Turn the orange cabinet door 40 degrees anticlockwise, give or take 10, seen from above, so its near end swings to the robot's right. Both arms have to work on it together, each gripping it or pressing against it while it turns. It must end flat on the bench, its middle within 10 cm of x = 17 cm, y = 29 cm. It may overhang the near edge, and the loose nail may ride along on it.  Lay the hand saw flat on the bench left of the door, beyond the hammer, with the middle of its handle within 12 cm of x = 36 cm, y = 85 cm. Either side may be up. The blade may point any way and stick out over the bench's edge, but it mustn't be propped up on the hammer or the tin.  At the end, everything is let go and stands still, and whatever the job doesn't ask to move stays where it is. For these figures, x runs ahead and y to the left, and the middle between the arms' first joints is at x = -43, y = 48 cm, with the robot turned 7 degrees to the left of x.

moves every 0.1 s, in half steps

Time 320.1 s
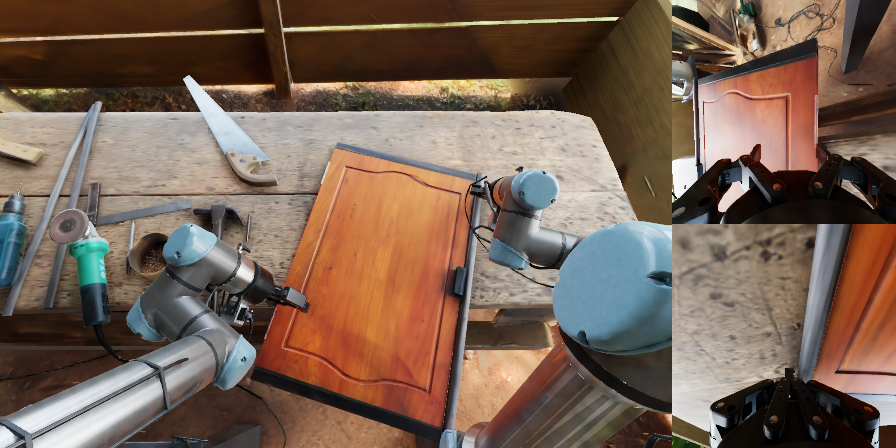C564 R600702372514587548404500527000 L472698291548587486417550523088

R466500532500490500500 L499498487500490500500
R466500532500490500500 L499498487500490500500
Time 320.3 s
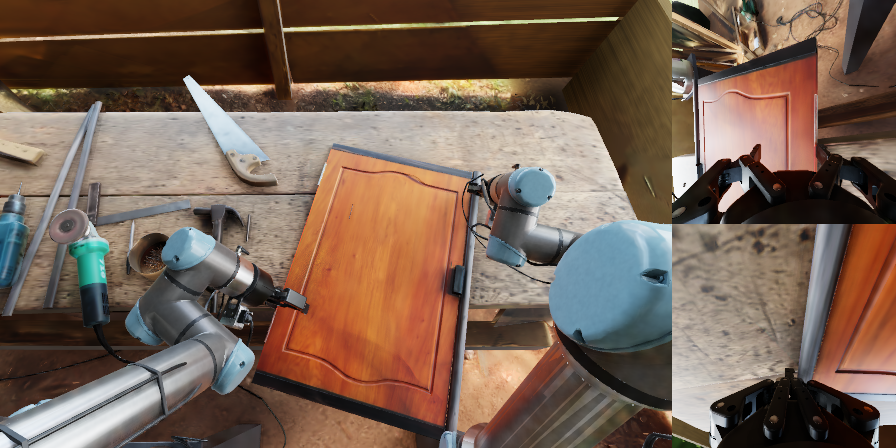C564 R598702374513587548403501525000 L472698291548587487416550521088

R464500533501488502500 L499498487500488500500
R466500529501490502500 L499498487500490500500
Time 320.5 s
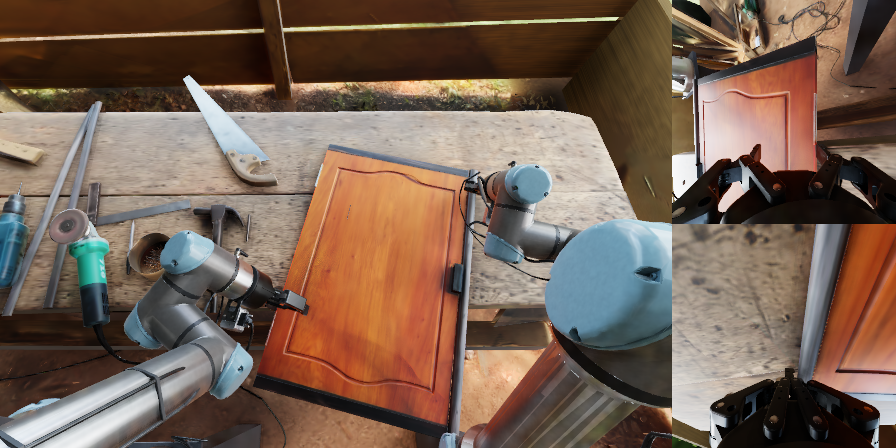C564 R596702376512586549403501523000 L472698290549587488416550519088

R466500529499488503500 L499498487502490499500
R465500530498488501500 L499498487502490499500
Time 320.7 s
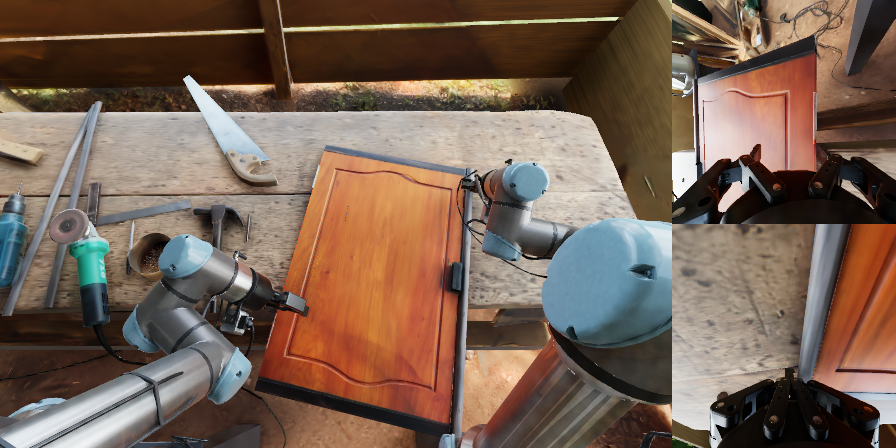C564 R595702377511586549402500522000 L472698289549587489415550518088

R463500531498488501500 L499498487502490499500
R465500528500490500500 L500498488500490500500
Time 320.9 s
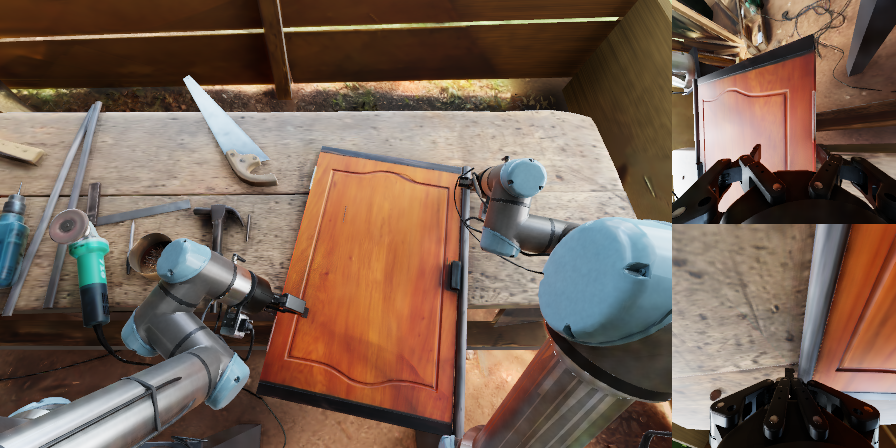C564 R593702379509587549402500519000 L472698288549587490415550516088

R464500529500490500500 L499498487500490500500
R464500529500490500500 L499496487500490500500
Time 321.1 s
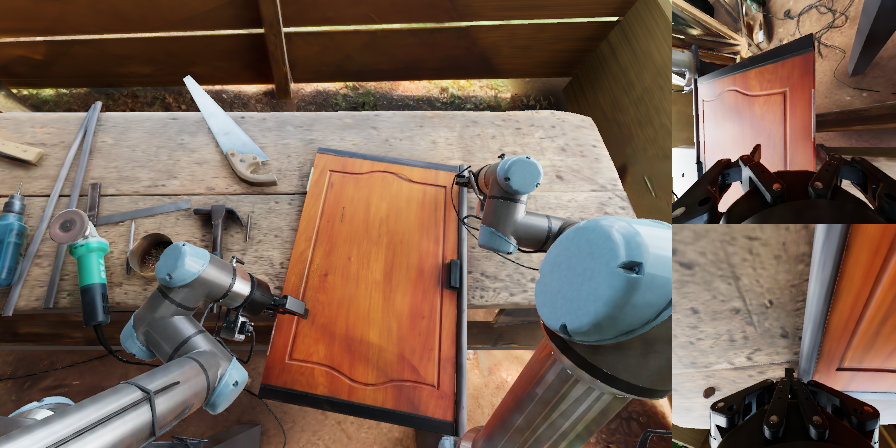C564 R591702381509587549401500517000 L472698287549587491415550514088

R460500531500488500500 L501496486500490500500
R464500526500490500500 L500496488500490500500
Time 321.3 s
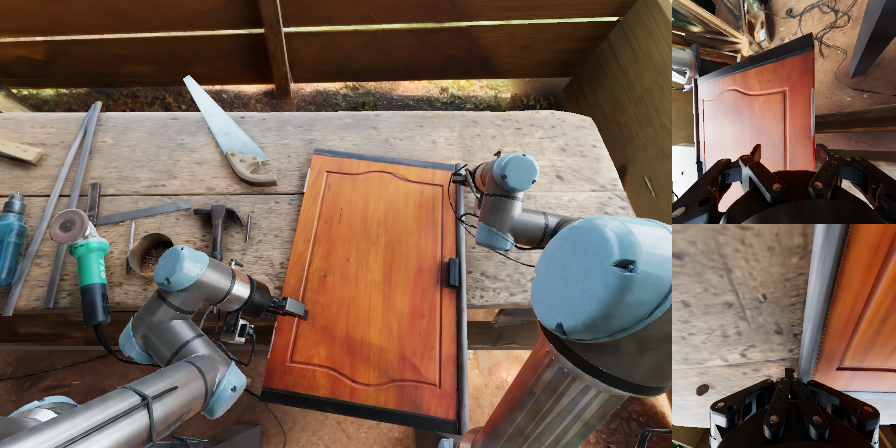C564 R589702382508587549401500515000 L472698286549587492414550512088

R463500527500490500500 L502498487500490500500
R463500527501490502500 L502498487500490500500
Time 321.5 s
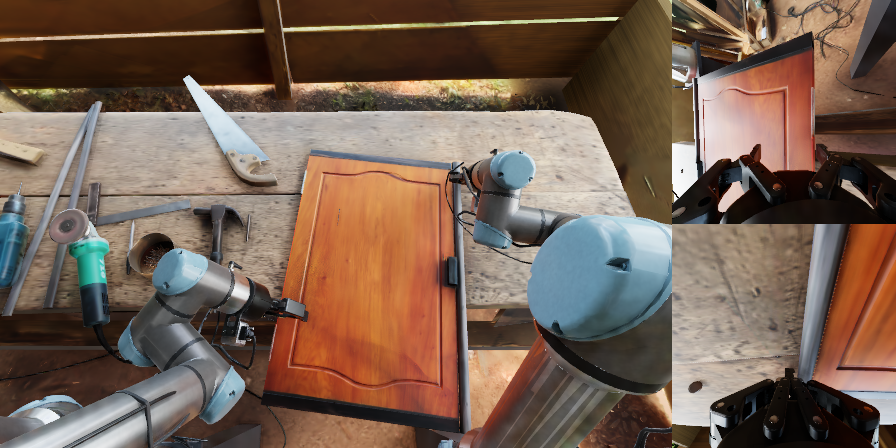C564 R587702384507587549401501513000 L472698285550587493414550510088

R459500529501488502500 L501498486500488500500
R462500525501490502500 L500498488502490499500
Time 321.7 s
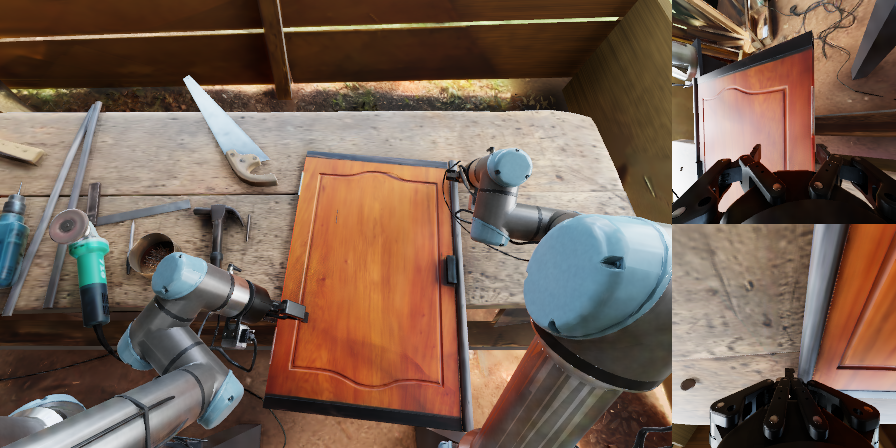C564 R584702386506587550401500510000 L472698285550587494414550508088

R474500518500492500500 L492500491502492499500
R484500512 L484502496
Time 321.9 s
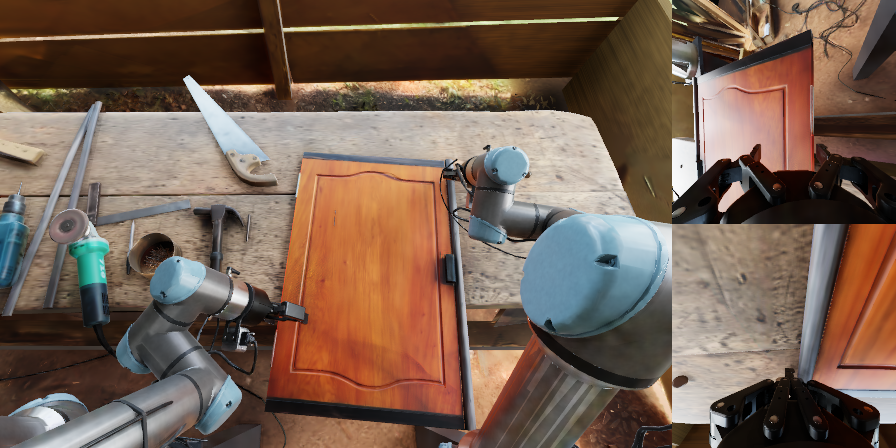C564 R583702387505586550400500509000 L472698284550587496414550507088

R492500507 L483512499
R495500503 L487524501
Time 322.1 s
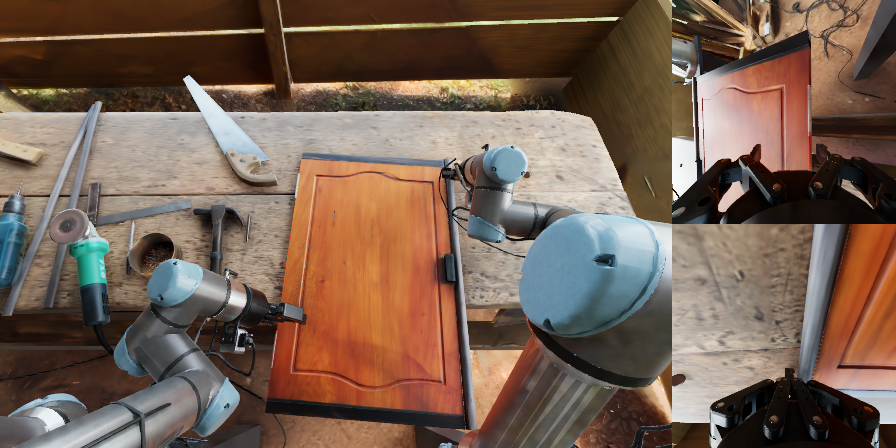C564 R582702387504587550400500508000 L471698284550586496414550506088

L494532501
L503538501
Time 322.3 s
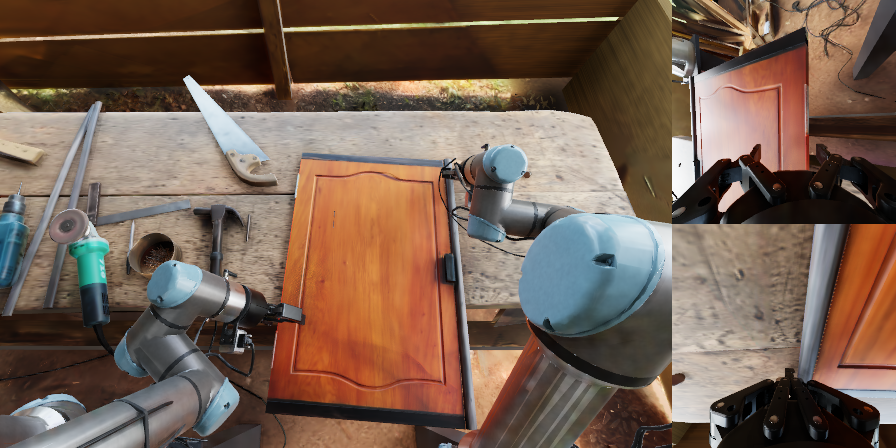C564 R582702388504587550400501508000 L470699284550586496414550506088

L512534500
L518528499
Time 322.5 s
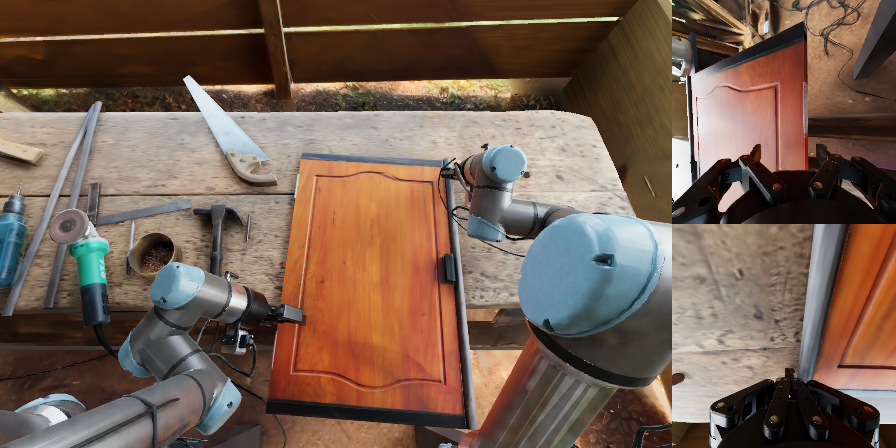C564 R582702388504587550400501508000 L470702284550586496414550506088

R501502502 L524520497
R502502503501498502500 L526512496
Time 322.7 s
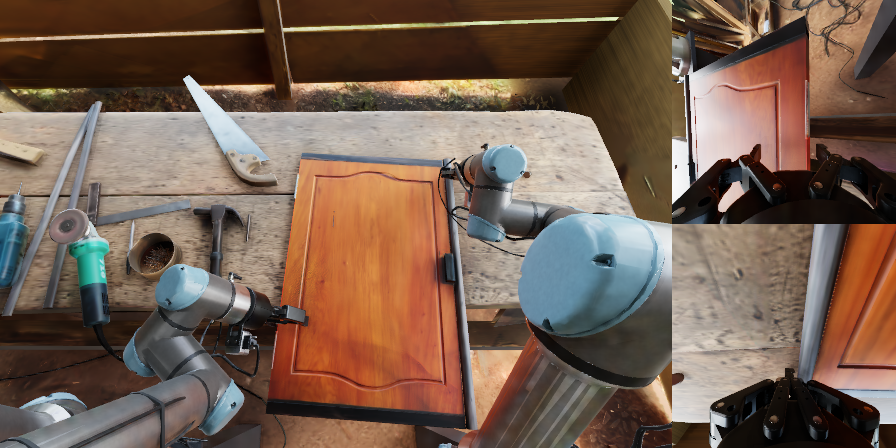C564 R582702388504587550400500507000 L472703284550586496414550506088

R502502508500496500500 L529506494500498500500
R503500512 L534502494500496500500
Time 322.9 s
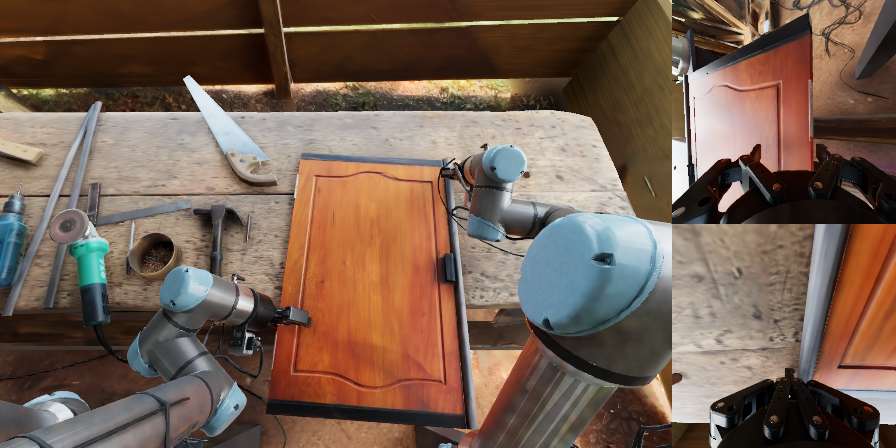C564 R581702388504587550400500507000 L473704283550586496414550506088

R504500519500494500500 L538500494500492500500
R504500523500492500500 L543500493500490500500
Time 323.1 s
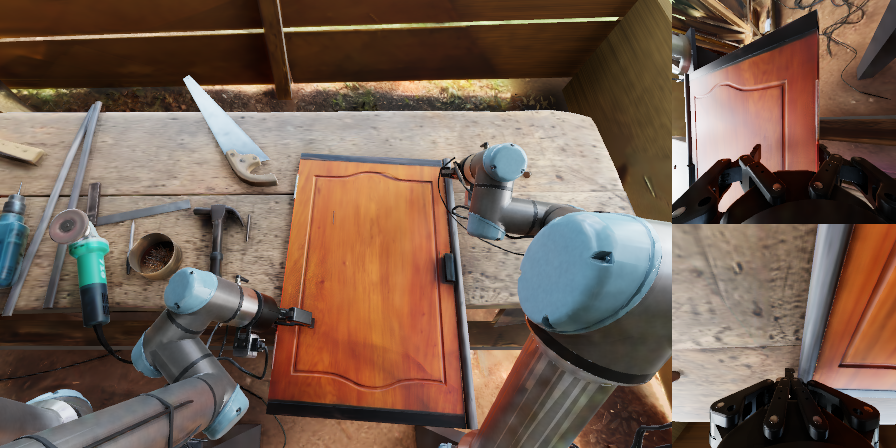C564 R581702389503587550400500506000 L475704283550586497414550505088

R504500526500490500500 L546498491500490500500
R505500527500490500500 L548498490500490500500
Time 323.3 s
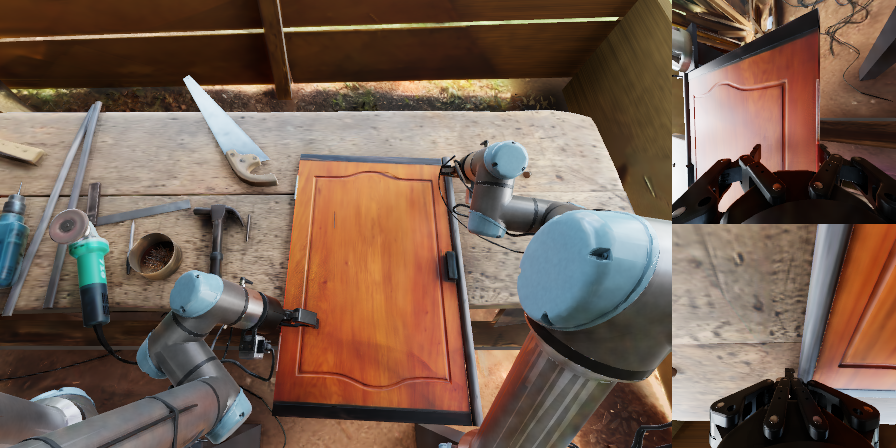C564 R581702390502587550400500503000 L478704282550587498413550503088

R505500527500490500500 L548496490500490500500
R506500529500490500500 L550498491500488500500
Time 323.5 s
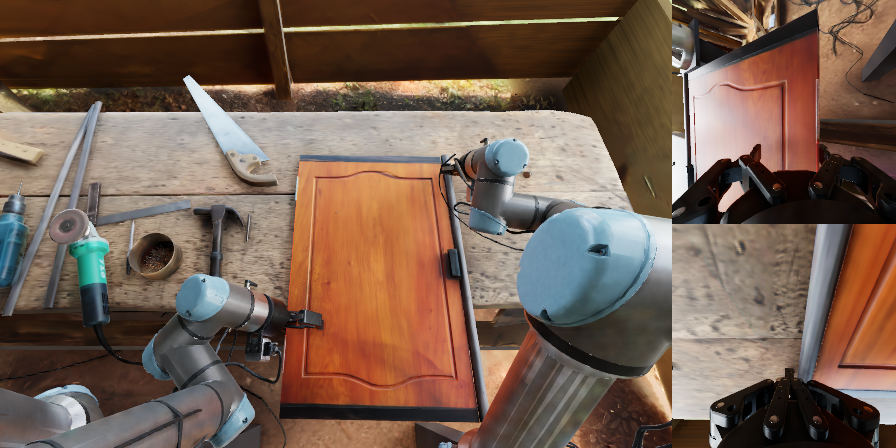C564 R581702392501587550400500501000 L481704281550587499413550501088

R506498529500490500500 L550498491502488499500
R505498527500490500500 L549496492502488499500
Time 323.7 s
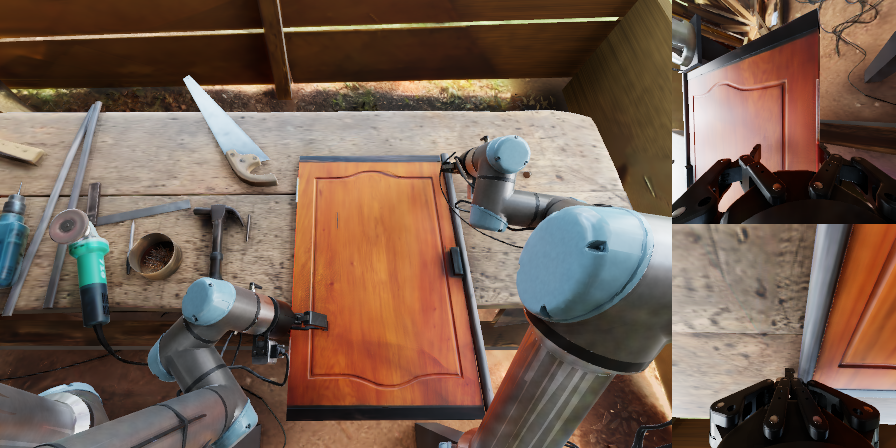C564 R581702394499587550400500499000 L484704281549587500413549498088

R505500527500490500500 L550496494502490499500
R505500527500488500500 L550496494502490499500
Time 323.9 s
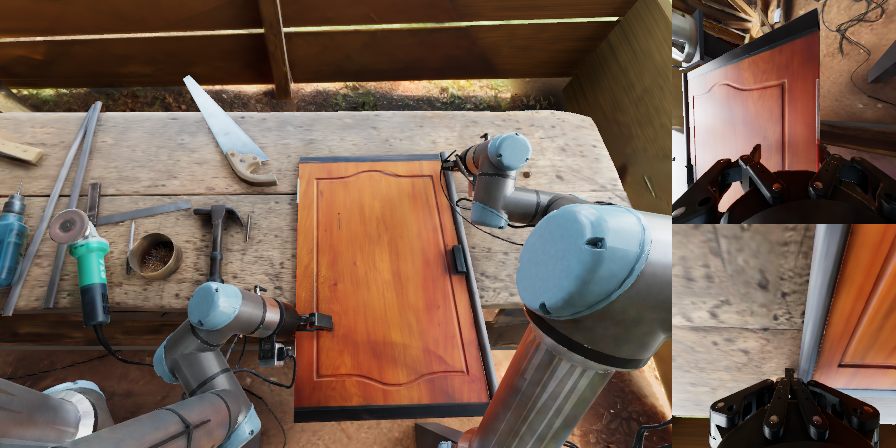C564 R581702396498587550400500496000 L486704280549587501413549497088

R504500530500488500500 L551496495502490499500
R505500527500490500500 L549496496502490499500
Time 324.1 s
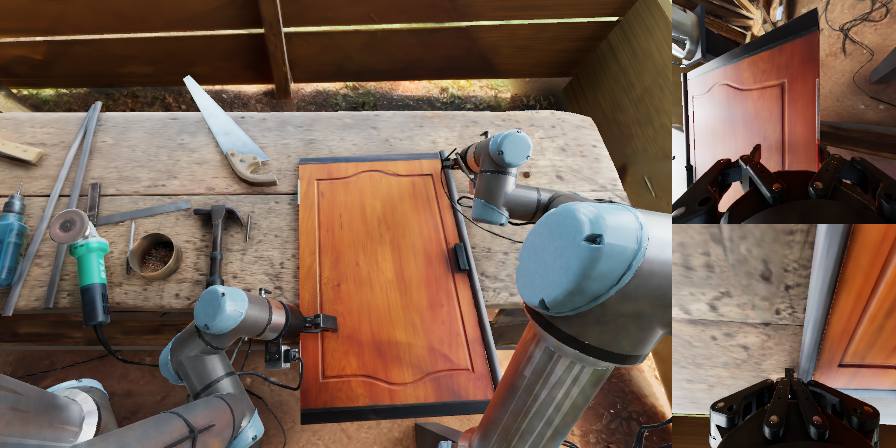C564 R581702397497587550400500494000 L488705280549587502413549495088

R503500528500490500500 L549496496502488499500
R503500528500490500500 L550496498501488497500
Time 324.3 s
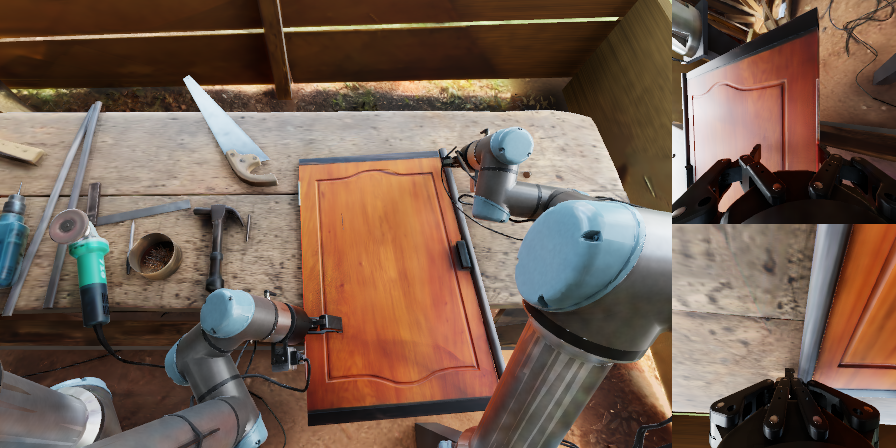C564 R581702399496587550400500491000 L492705279549587504413549493088

R503500528500490500500 L552496497501488497500
R503500528500490500500 L550496498501490497500
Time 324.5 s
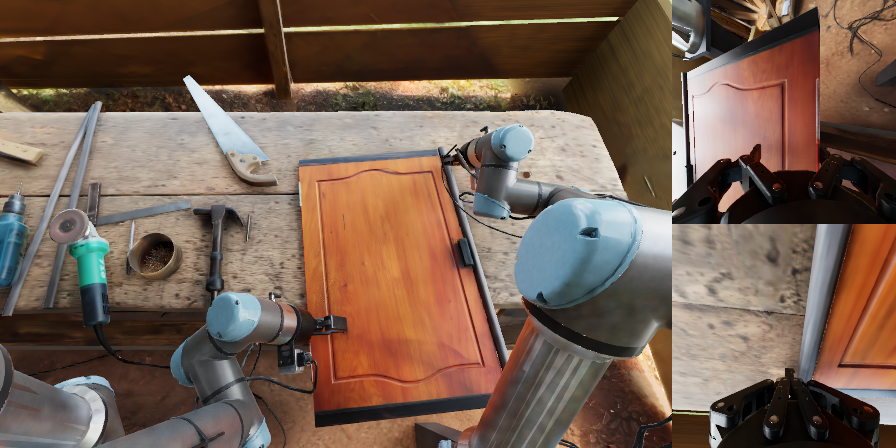C564 R581702401495587550401500489000 L494705279549587505414549491088

R503500528500490500500 L550496498500490500500
R503500528500490500500 L550496498500490500500
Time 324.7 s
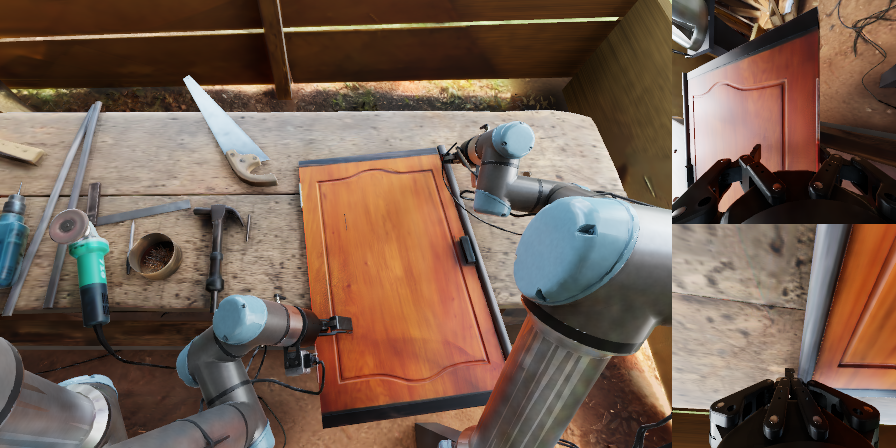C564 R581702402494587550401500487000 L496705279549587506414550489088

R501500530500490500500 L553496499500488500500
R500500528500490500500 L550496498502490499500
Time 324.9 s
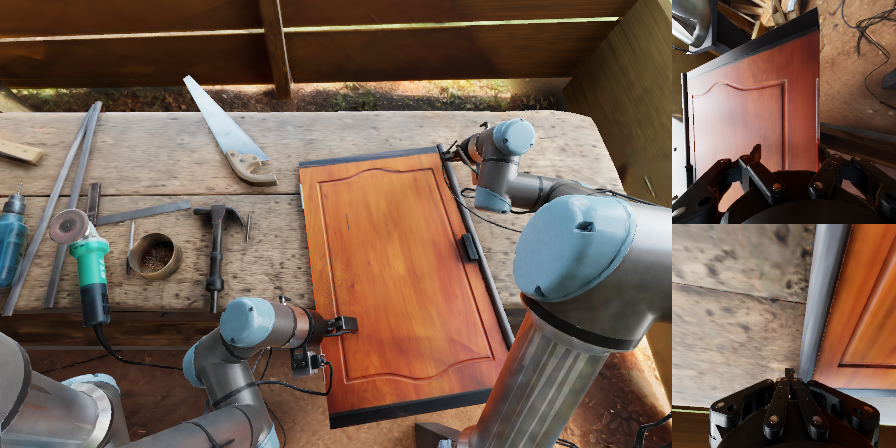C564 R581702404493587549401500485000 L499705278549587507414549487088

R500500528500490500500 L551496500502488499500
R500500528500488500500 L551496500501488497500
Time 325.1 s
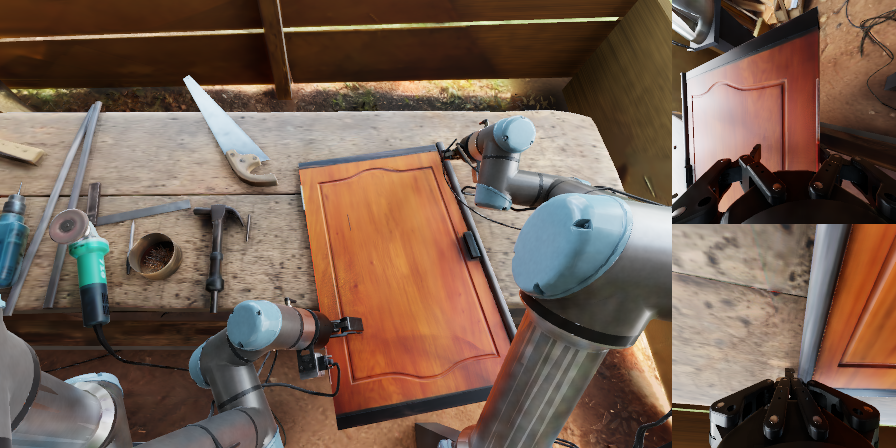C564 R581702405492587549401500483000 L502705278548587508414549485088

R500500528500488500500 L552494502501488497500
R499500526500490500500 L550494503501490497500
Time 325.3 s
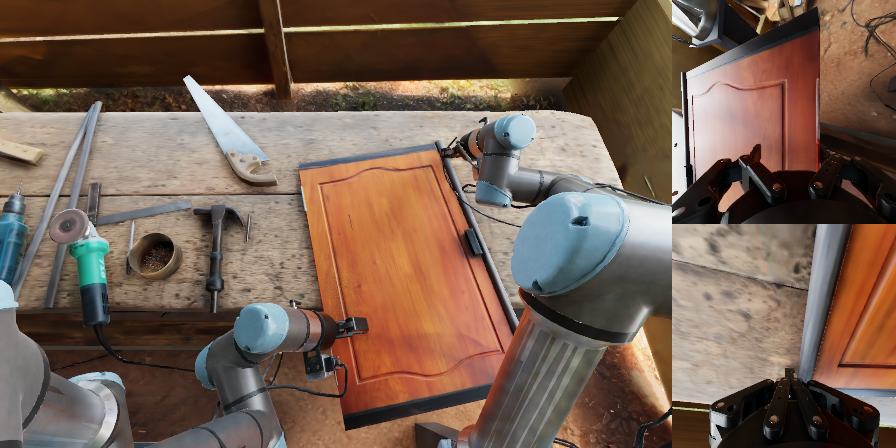C564 R580702408490587549402500480000 L505705278548587510415549483088

R499500526500490500500 L550494503501490497500
R498500527500490500500 L551494504502490499500
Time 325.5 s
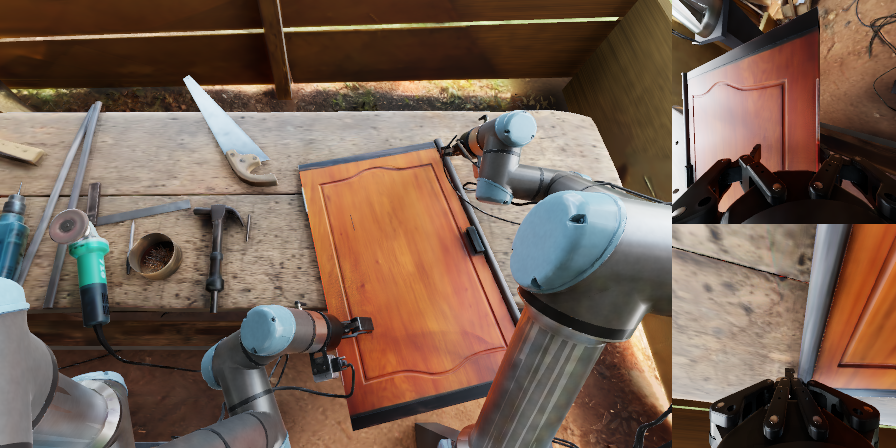C564 R580702409489587549402500478000 L507705278548587510415549481088

R499500529500490500500 L553496503502488499500
R498500527500490500500 L550496503500490500500
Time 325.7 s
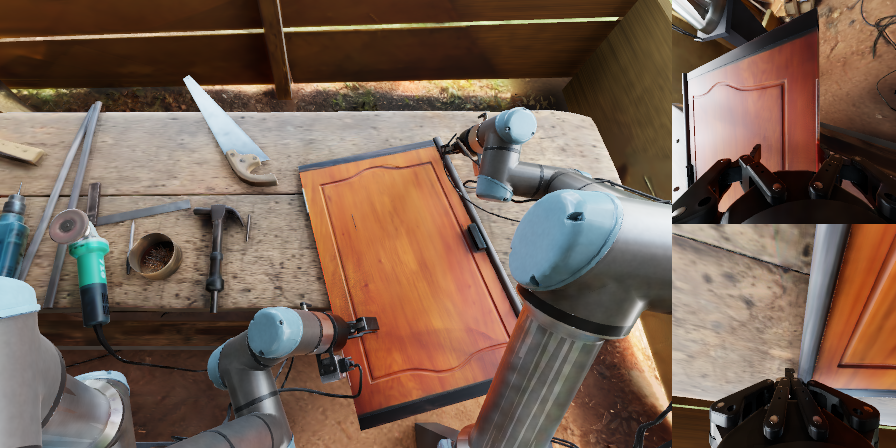C564 R580702411488587548403500476000 L511704278548587512416550479088

R498500527500490500500 L551496504500488500500
R496502528500488500500 L551496504500488500500
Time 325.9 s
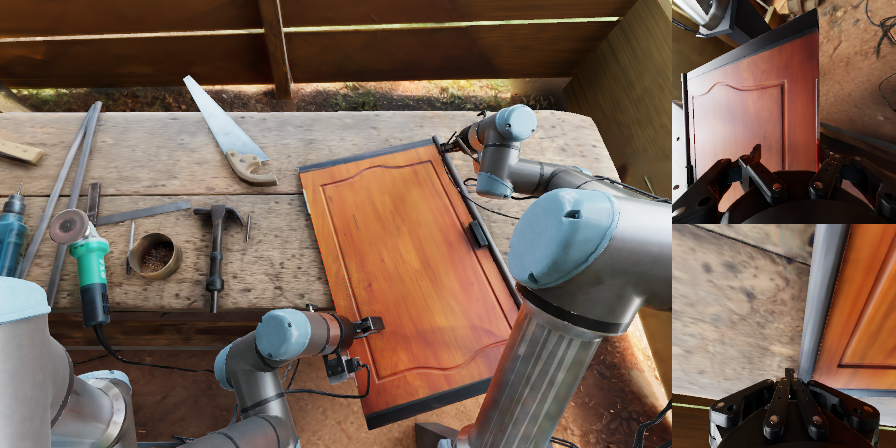C564 R580702413487587548404500473000 L514705278548587513416549477088

R496502528500488500500 L552496506501488497500
R498502527500490500500 L550496505501490497500
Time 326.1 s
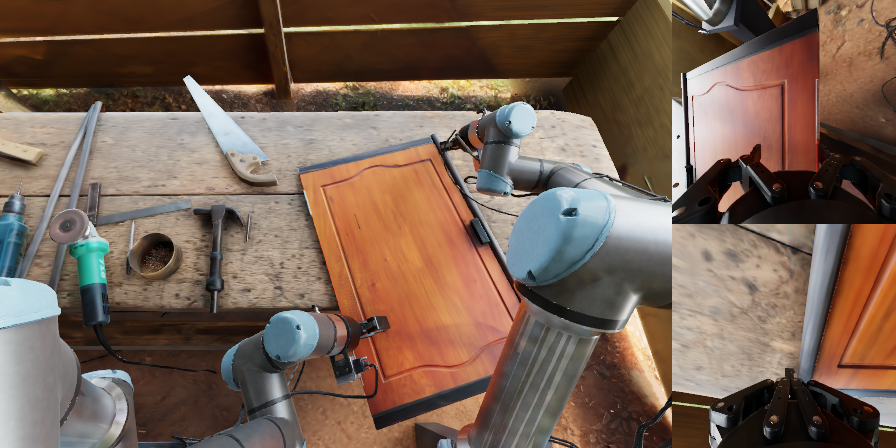C564 R579702414485587548404500471000 L516705278547587514417549475088

R498500527500490500500 L550496505501490497500
R495500526500490500500 L551496507502490499500
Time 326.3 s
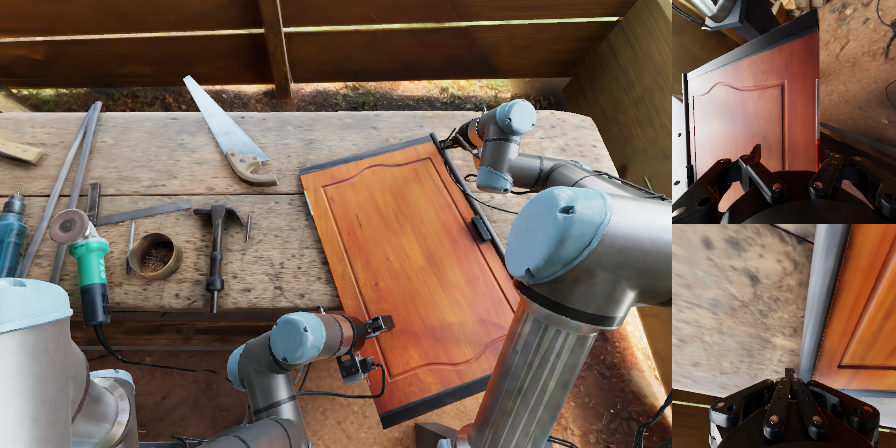C564 R579702415485587548405500469000 L519705279547587515417550473088

R496500528500490500500 L551496507500488500500
R495500526500490500500 L549496508500490500500
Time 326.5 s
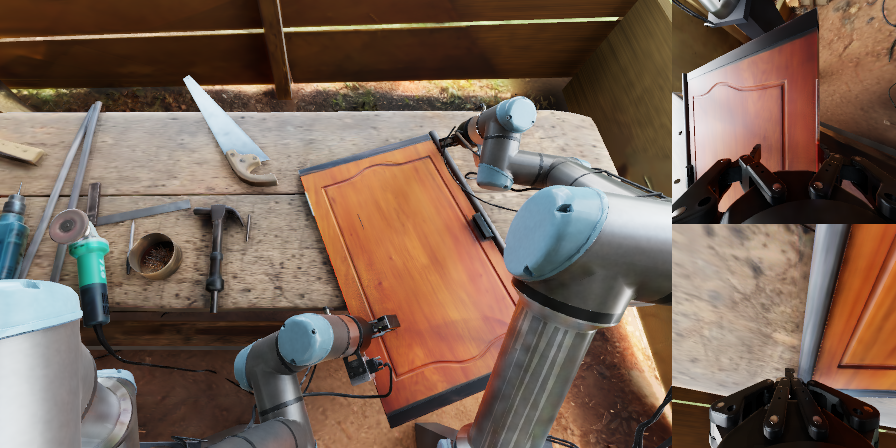C564 R578702418483587547406500467000 L522705279547587516418549471088

R495500526500490500500 L549496508500488500500
R492500526500490500500 L549496508502490499500
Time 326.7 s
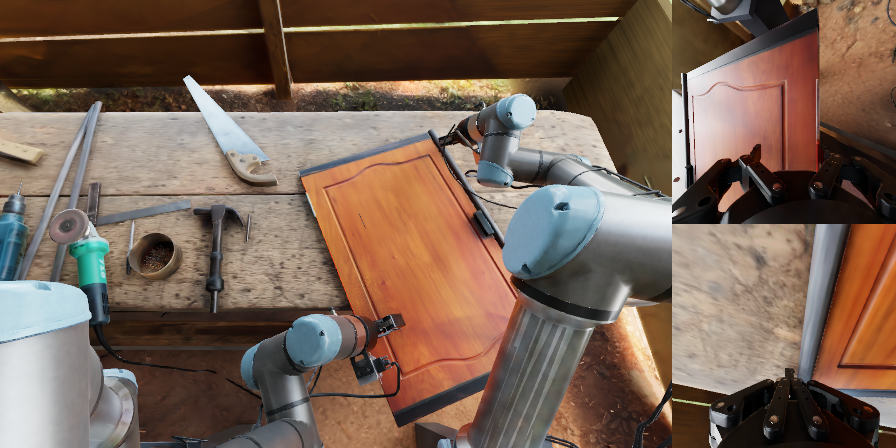C564 R578702419482587547406500465000 L525705279546587517419549469088

R493500523500490500500 L544496507502490499500
R493500520500492500500 L539496507501492497500
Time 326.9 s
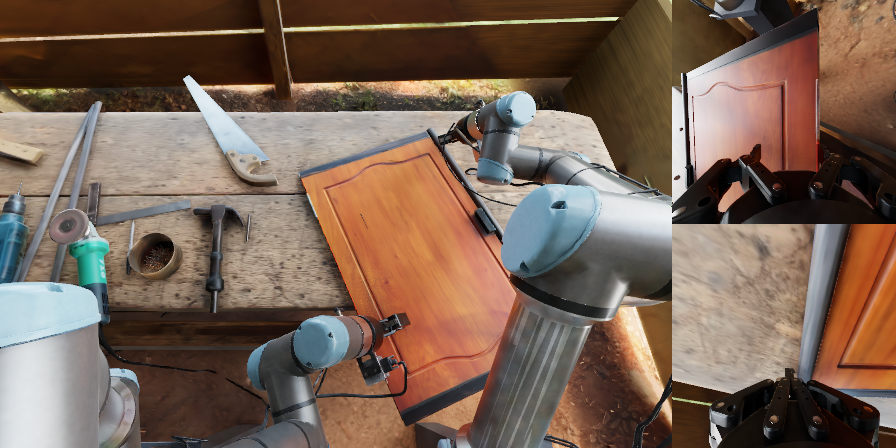C564 R577702421481587546407500463000 L527705280546587518419549468088

R497500514500494500500 L529496506501494497500
R497500511 L522496506
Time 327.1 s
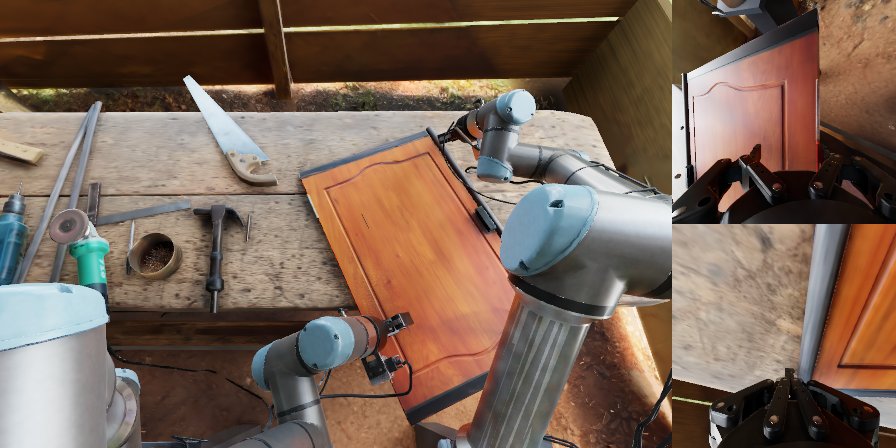C564 R577702421481587546408500462000 L529705280546587519420550467088

R507500508 L504494500
R515500510 L490494494
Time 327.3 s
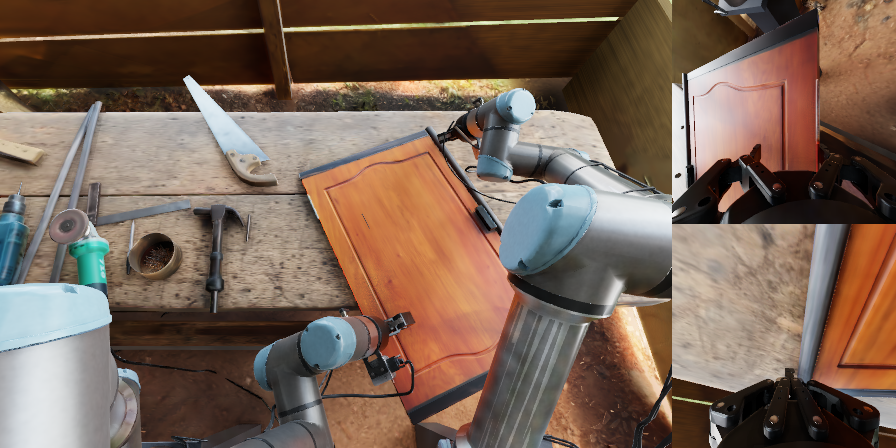C564 R577702422480587546408500461000 L529705280546587519420550466088

R517500509 L484494493
R522492510 L476486491
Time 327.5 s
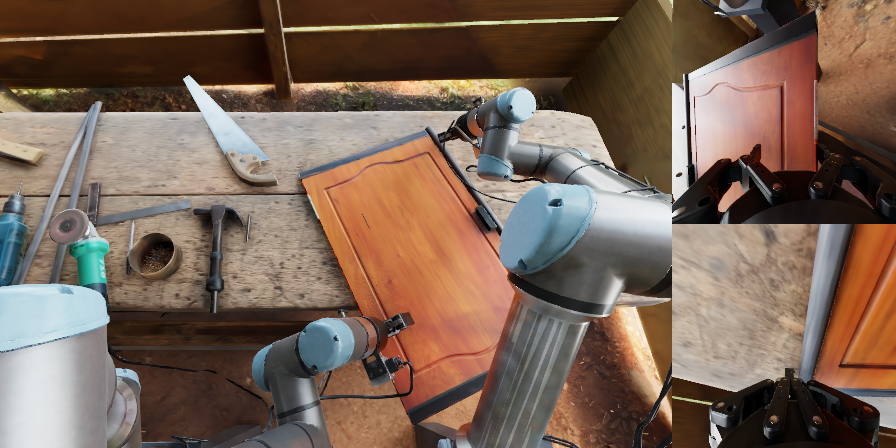C564 R577702423480587546408500460000 L528704280546587519420550466088

R527484510 L470480492
R523484507 L476480495
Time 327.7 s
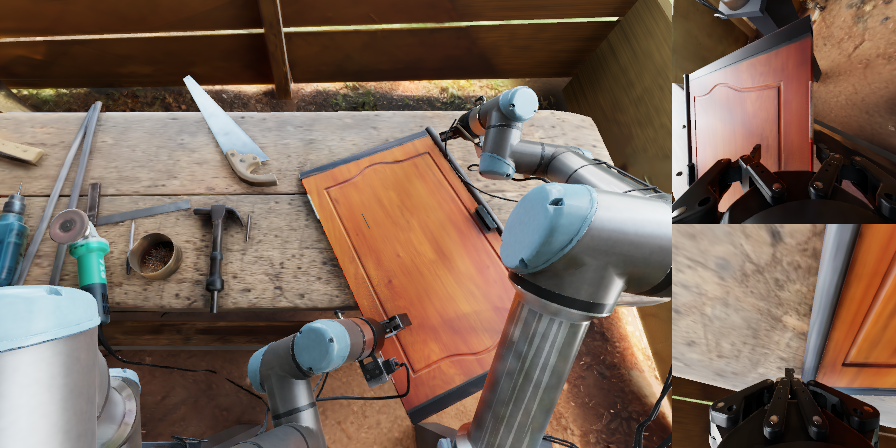C564 R579701423480587546408500460000 L527703279546586520421550466088

R522474506 L475476496
R520466507 L473474498
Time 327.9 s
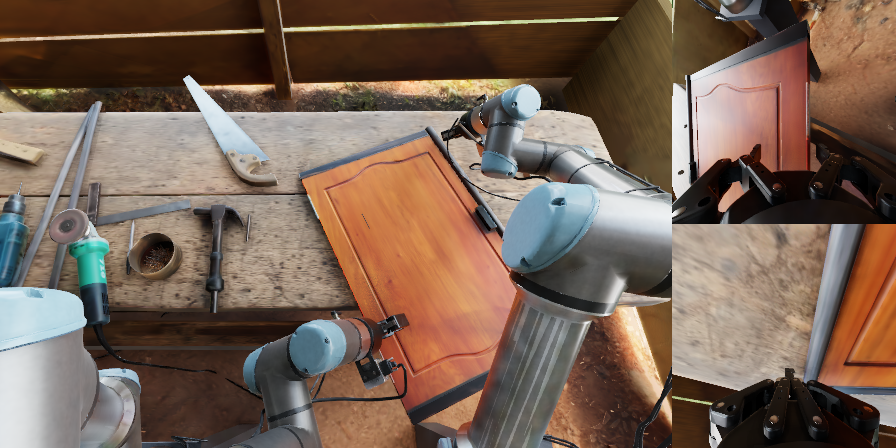C564 R580700423480587545408500460000 L525702279546586520421550466088

R517456506 L469470500
R517452506 L469468500
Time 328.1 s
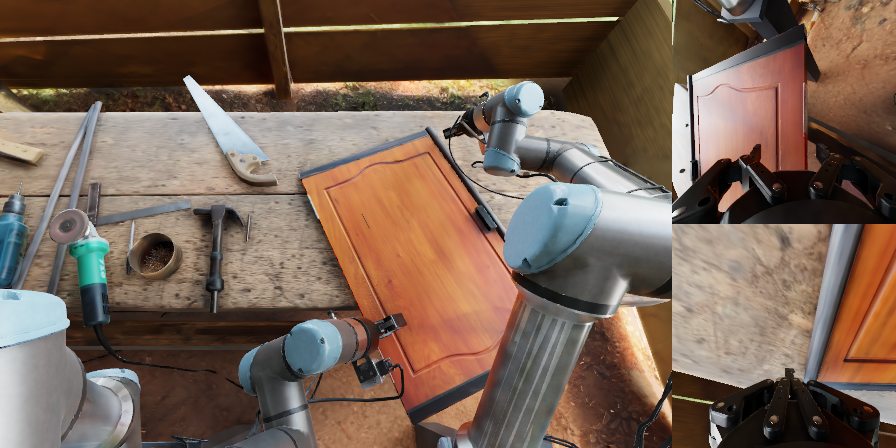C564 R580698424480587545408499460000 L524700279546586520421550466088

R516450507502500499540 L466468502
R515448505502500499540 L466466502
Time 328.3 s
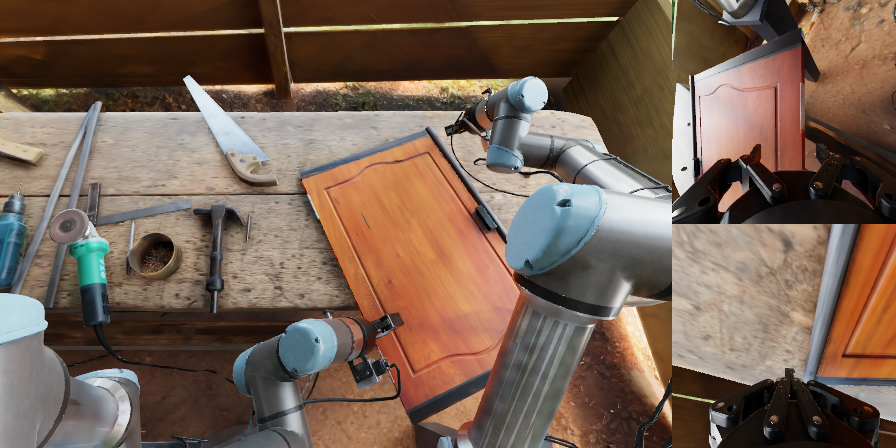C564 R581696424480587545408500460000 L522698279546586520421550466088

R515448505502500499540 L464466503
R515448505500500500540 L465466504
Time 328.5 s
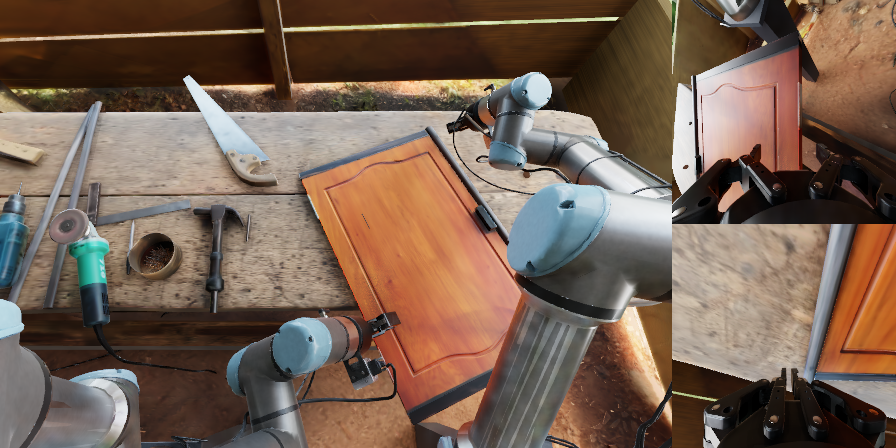C564 R581693424480587546408500460018 L520697279546586520421550466088

R515448505500500500540 L465466504
R514446503500500500540 L464466505
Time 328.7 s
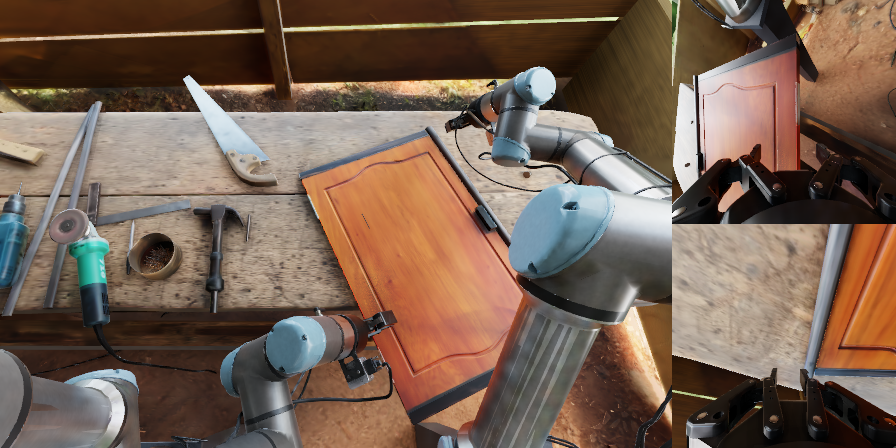C564 R582690424480587545408500460040 L518695279546586520421550466088

R514446503502500499540 L464466505
R512446504502502499540 L464466505
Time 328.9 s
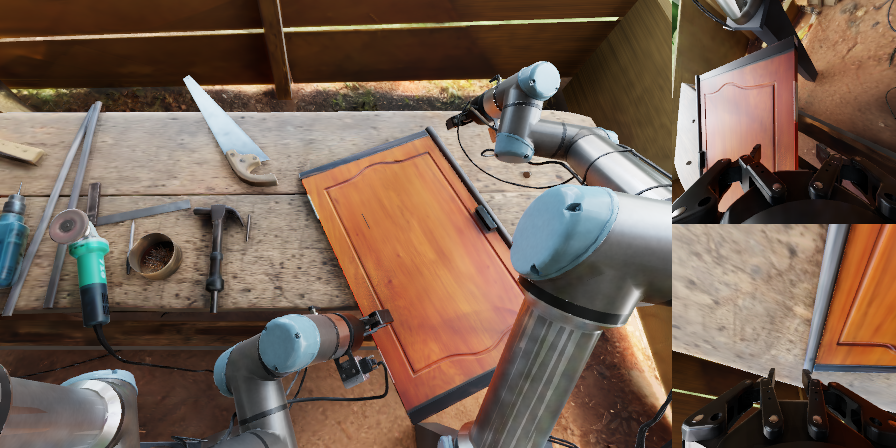C564 R582688425480587545408499460053 L516693279546586520421550466088

R511446503502502499540 L463466504
R511446503502502499527 L463466504
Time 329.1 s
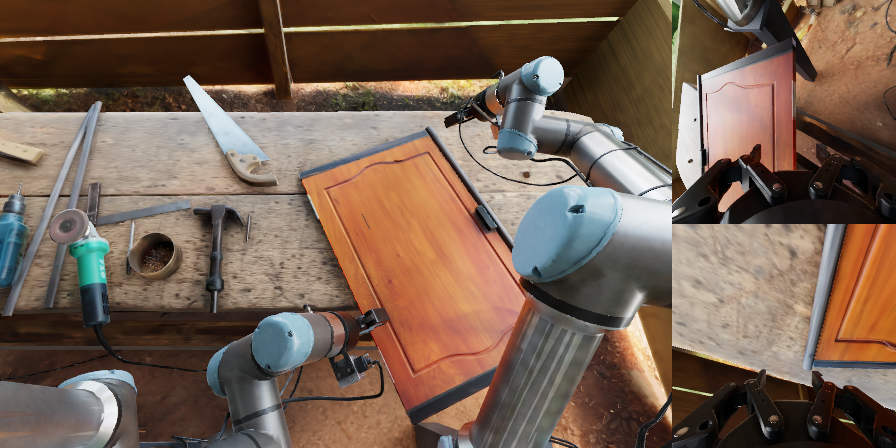C564 R582685425480587545408500460075 L514691279546586520421550466088

R511444503500502500513 L463466504
R511446503500502500507 L465466504
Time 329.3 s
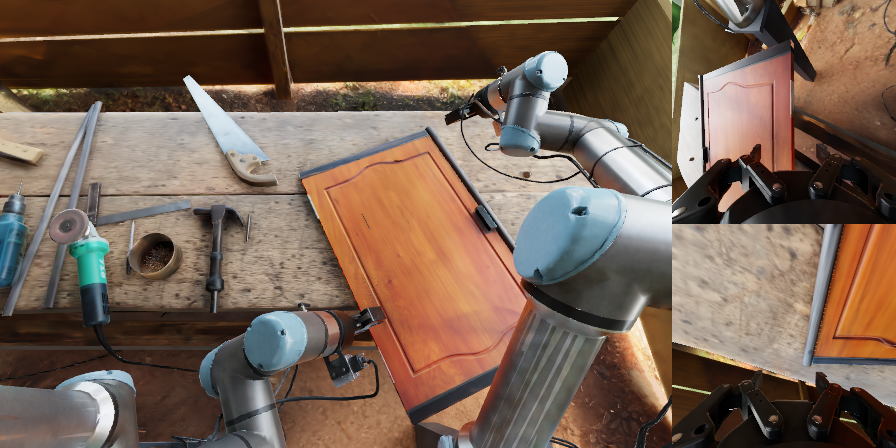C564 R583683425480587546408500460084 L512689279546586520421550466088

R511456503 L474474504
R510468501 L480482502
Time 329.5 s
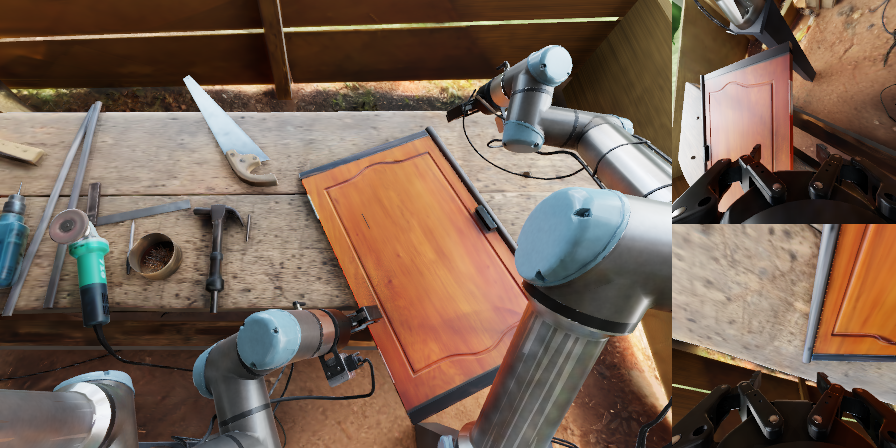C564 R583679425480587545408500460087 L510687280546586520421550466088

R507480500 L489490502
R507486500 L494494501
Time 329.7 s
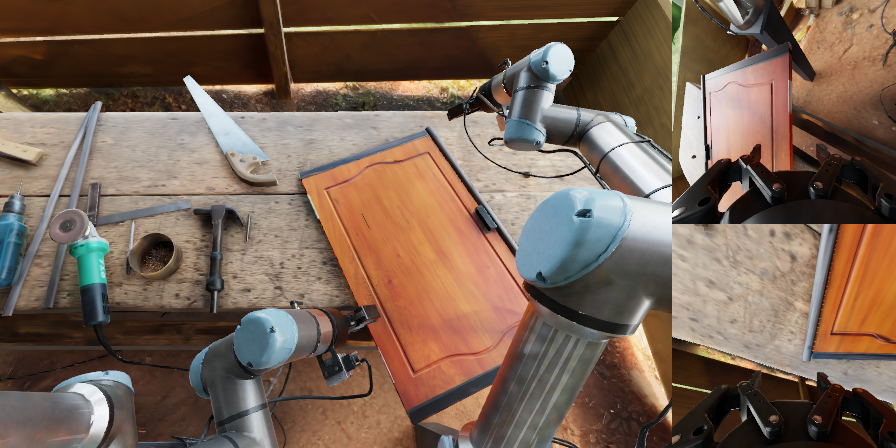C564 R583678425480587545408499460087 L509686280546586520421550466088

R505490501 L497496502
R505492501
